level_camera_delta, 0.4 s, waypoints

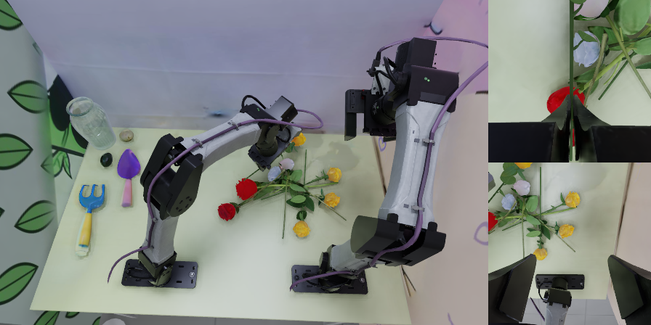R 289 569 419, 1 89 46, 100 1 -4, 87. L 62 778 456, 21 96 20, 69 0 -72, 2. Camera 870, 0 86 52, 100 0 0

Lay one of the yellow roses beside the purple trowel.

L499475499503500497498
